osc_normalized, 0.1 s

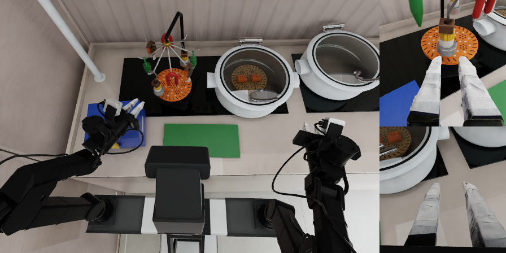R 262 -404 241, 87 -24 -42, -26 -96 0, 28. L 335 165 236, 87 -45 -18, -46 -89 0, 20. Camera 9 -31 844, 37 2 -93, 3 -100 -1

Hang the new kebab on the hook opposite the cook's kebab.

[0.000, 0.000, 0.000, 0.000, 0.000, 0.000, 0.45, -0.010, 0.007, 0.002, 0.000, 0.000, 0.000, 0.61]
